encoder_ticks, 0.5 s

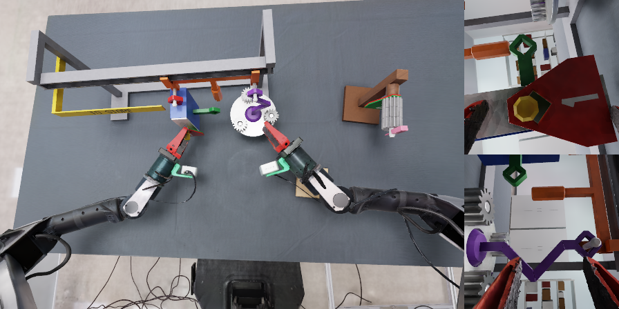R joints 0 136 -55 -140 -44 10, 449 -68 180, 76 65 0, 1 -1 100, 45. L joints 6 127 -61 146 42 -11, 452 169 115, 83 -54 -12, -2 19 -98, 98. Camera 304 -8 717, 15 7 -99, -2 -100 -7
2047,3597,1421,461,1552,2166,45,2115,3490,1356,3712,2522,1927,98

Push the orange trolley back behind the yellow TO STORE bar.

2047,3597,1421,460,1552,2166,46,2157,3594,1357,3751,2637,1675,98
